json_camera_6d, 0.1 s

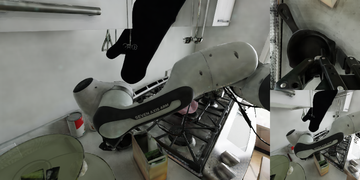R -76 251 594, 23 77 59, -55 60 -57, 25. Camera 503, -1 -90 -43
{"arm": {"position": [-0.076, 0.251, 0.594], "rotation": [0.799, 0.192, -0.570, -0.554, 0.602, -0.574], "gripper": 0.025}}

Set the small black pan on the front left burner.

{"arm": {"position": [-0.078, 0.252, 0.594], "rotation": [0.794, 0.203, -0.573, -0.566, 0.592, -0.574], "gripper": 0.025}}
